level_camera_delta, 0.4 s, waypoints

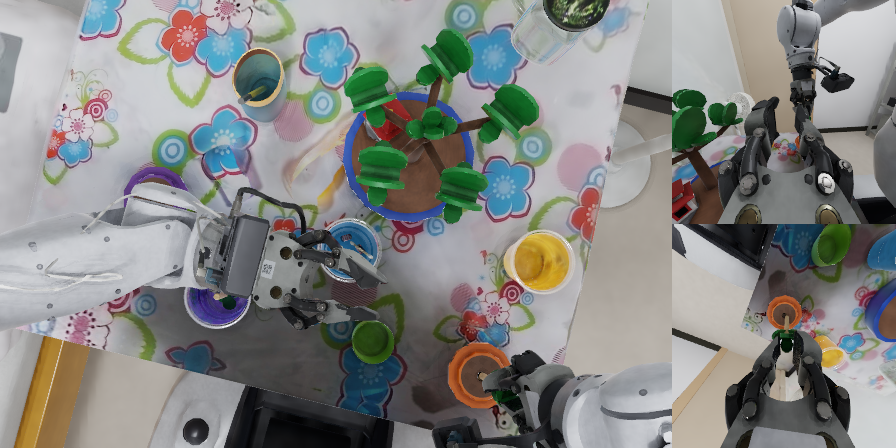R 195 698 -136, -20 98 -4, -30 -2 95, 17. L 44 609 -32, 91 -33 -25, -25 5 -97, 20. Camera 849, 2 100 6, 100 -2 0

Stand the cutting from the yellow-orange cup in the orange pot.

R501511498498501497495 L500500500500500500501
